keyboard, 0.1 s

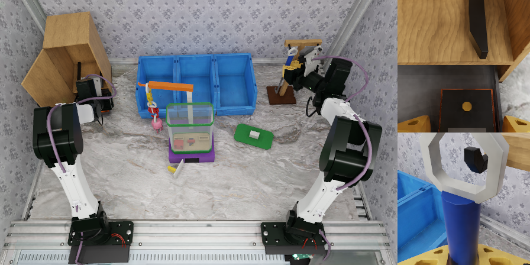R 303 714 662, -60 19 77, 79 -1 62, 16. L -395 904 667, -12 66 74, 99 0 17, 48. Camera 943, 0 87 49, 100 0 0

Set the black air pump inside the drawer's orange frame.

R> x16 L> d1 r6 s6
